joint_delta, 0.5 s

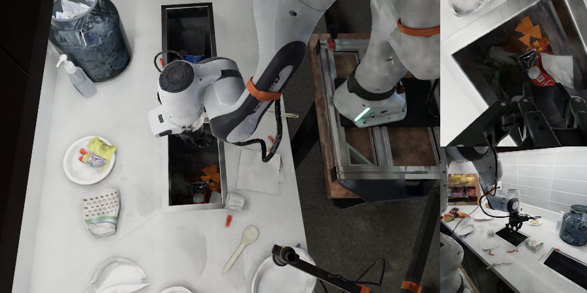R joints 18 19 0 -130 0 149 -47, 509 159 48, -1 0 -100, -89 45 1, 30. Camera 431 499 904, 0 -36 -93, -100 0 0

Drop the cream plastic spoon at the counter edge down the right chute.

R500500500499500506500499
